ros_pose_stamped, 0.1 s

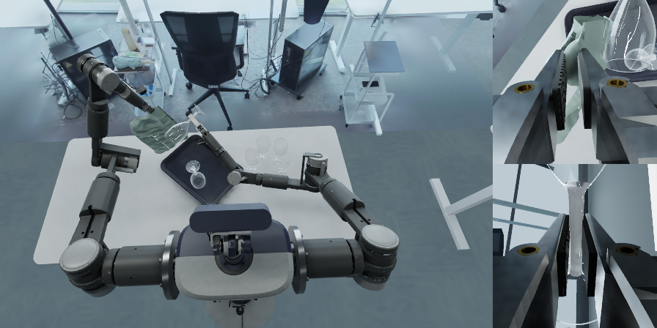R 642 186 383, 73 61 31, -42 4 90, 8. L 602 334 498, 32 -15 -93, -72 -68 -14, 8. Camera -106 -24 1313, 48 -2 -88, -4 -100 0
right_pose: {position: {x: 0.6422, y: 0.1857, z: 0.3833}, orientation: {x: 0.162, y: 0.564, z: 0.673, w: 0.451}}
right_gripper: {position: 0.0084}
left_pose: {position: {x: 0.6024, y: 0.3342, z: 0.4983}, orientation: {x: 0.899, y: -0.398, z: 0.182, w: 0.005}}
left_gripper: {position: 0.0083}

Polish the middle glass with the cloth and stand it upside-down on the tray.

right_pose: {position: {x: 0.6431, y: 0.1845, z: 0.3853}, orientation: {x: 0.165, y: 0.562, z: 0.674, w: 0.450}}
right_gripper: {position: 0.0000}
left_pose: {position: {x: 0.6011, y: 0.3312, z: 0.4971}, orientation: {x: 0.899, y: -0.399, z: 0.182, w: 0.008}}
left_gripper: {position: 0.0000}
